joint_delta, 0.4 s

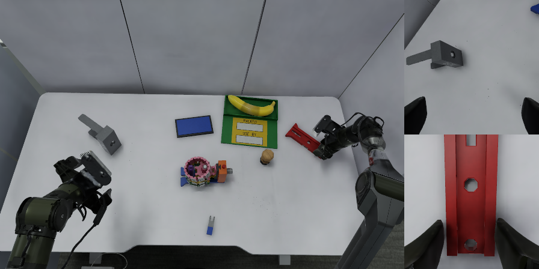R joints -18 134 -99 16 56 -78, 462 -400 21, 15 21 -97, 78 -62 -1, 46. L joints -2 52 -49 0 55 46, 243 286 264, 58 -3 -81, -62 -66 -42, 89. Camera 17 27 952, 46 0 -89, 3 -100 2

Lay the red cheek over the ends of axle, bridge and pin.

R501486490497520507454 L500500500500500500501
